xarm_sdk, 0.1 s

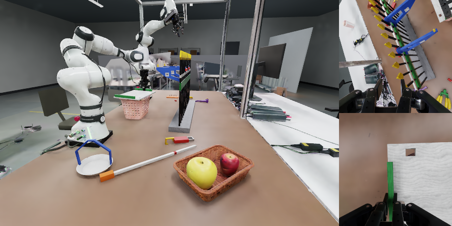R 126 74 205, -3 0 -100, -17 -99 0, 11. L 425 282 678, 37 -35 -86, -78 39 -49, 39. Camera 556 -1301 454, -14 94 -32, 99 14 0
right.set_servo_cartesian([125.6, 74.0, 205.1, 179.9, 1.7, -9.6])
right.set_gripper_position(108)
left.set_servo_cartesian([425.0, 282.1, 677.6, -150.3, -7.5, -120.6])
left.set_gripper_position(381)

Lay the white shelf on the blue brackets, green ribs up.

right.set_servo_cartesian([123.9, 73.8, 251.9, 179.5, 1.9, -9.5])
right.set_gripper_position(3)
left.set_servo_cartesian([425.0, 282.0, 677.7, -150.3, -7.5, -120.5])
left.set_gripper_position(384)
